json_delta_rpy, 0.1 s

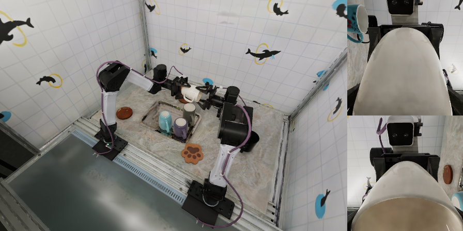R 375 -41 235, -1 100 0, -2 0 -100, 81. L 368 10 235, -2 -100 -1, 1 -1 100, 74. Camera -249 -264 783, 58 34 -74, 51 -86 0

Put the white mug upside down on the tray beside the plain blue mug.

{"right": {"position": {"x": 0.0, "y": 0.0, "z": -2.4}, "rotation": {"roll": -0.2, "pitch": 0.5, "yaw": -0.1}, "grip": 1.00}, "left": {"position": {"x": -0.8, "y": -0.2, "z": 0.3}, "rotation": {"roll": 0.0, "pitch": -0.1, "yaw": -0.3}, "grip": 0.59}}
